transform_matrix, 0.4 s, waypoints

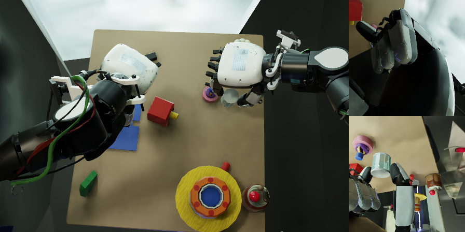R 490 -123 67, -59 27 -76, -37 -93 -5, 33, tips 43 102 66, 46 44 73, 22 75 5, 35 74 -9, 46 75 -28. L 424 94 157, -26 -36 -90, 94 -32 -14, 27, tips 39 -100 72, 39 -48 74, 22 -73 14, 36 -74 -2, 50 -73 -16. Camera 174 10 870, 31 -1 -95, 5 -100 3
right matrix: 0.722 -0.369 -0.585 0.490 -0.254 -0.928 0.272 -0.123 -0.644 -0.048 -0.764 0.067; gripper: 0.033; thumb: 0.043 0.102 0.066; index: 0.046 0.044 0.073; middle: 0.022 0.075 0.005; ring: 0.035 0.074 -0.009; little: 0.046 0.075 -0.028
left matrix: 0.240 0.936 -0.258 0.424 0.876 -0.323 -0.358 0.094 -0.418 -0.140 -0.897 0.157; gripper: 0.027; thumb: 0.039 -0.100 0.072; index: 0.039 -0.048 0.074; middle: 0.022 -0.073 0.014; ring: 0.036 -0.074 -0.002; little: 0.050 -0.073 -0.016

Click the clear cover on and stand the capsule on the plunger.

right matrix: 0.787 -0.462 -0.409 0.506 -0.309 -0.869 0.386 -0.088 -0.534 -0.178 -0.827 0.098; gripper: 0.000
left gripper: 0.032; index: 0.039 -0.048 0.073
